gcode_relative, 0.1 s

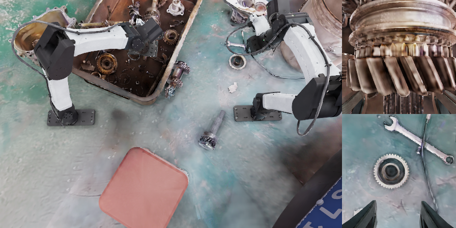R 236 -368 136, 28 10 -96, 34 -94 0, 47. L 296 78 57, 45 -4 -89, -13 -99 -2, 73. Camera -240 -30 894, 27 0 -96, -2 -100 -1

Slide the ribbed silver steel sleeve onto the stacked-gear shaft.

T1 G91 G1 X0.0 Y0.0 Z0.0 A0.0 B0.0 C0.0 S45.4
T2 G91 G1 X-0.6 Y1.4 Z6.5 A0.3 B0.2 C0.0 S73.9
